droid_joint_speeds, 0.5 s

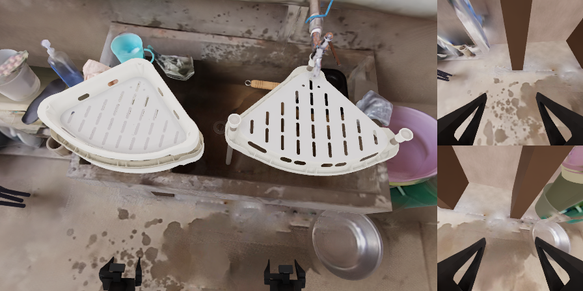R joints 5 -9 1 96 1 -41 1, 602 -284 -346, 78 -7 -62, 3 -99 16, 89. L joints -6 7 0 -98 1 39 0, 593 275 -346, 79 5 -61, -2 -99 -11, 89. Torso joints -590. Base. Camera 652 -38 677, 36 0 -93, 3 -100 2

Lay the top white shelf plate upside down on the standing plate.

[0.00, 0.00, 0.00, 0.00, 0.00, 0.00, 0.00, 0.01, 0.00, 0.00, 0.00, 0.00, 0.00, 0.00, 0.00, 0.01, 0.000, 0.044, 0.022, 0.000]
